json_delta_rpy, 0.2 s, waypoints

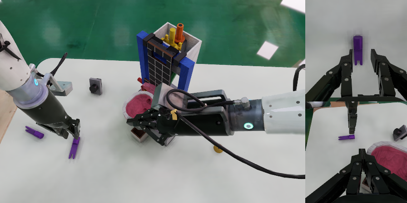R 425 67 204, 15 86 -49, 98 -18 -1, 0. L 434 285 69, -5 2 -100, -6 -100 -2, 31. Camera 238 -3 651, 49 4 -87, 2 -100 -3

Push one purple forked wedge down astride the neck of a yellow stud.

{"right": {"position": {"x": -0.2, "y": 0.0, "z": -0.2}, "rotation": {"roll": -0.8, "pitch": -0.3, "yaw": -0.2}}, "left": {"position": {"x": 5.5, "y": 3.8, "z": -8.6}, "rotation": {"roll": 1.5, "pitch": 0.5, "yaw": 0.6}}}
